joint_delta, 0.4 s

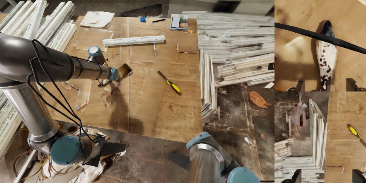R joints 46 -127 111 -95 -71 -41, 371 -403 517, 47 0 -88, 0 100 0, 87. L joints 80 -59 117 -148 -90 36, 540 392 33, 0 0 -100, 72 70 0, 73. Camera 73 8 859, 41 14 -90, 16 -98 -8

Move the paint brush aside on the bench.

L500510499491500500499
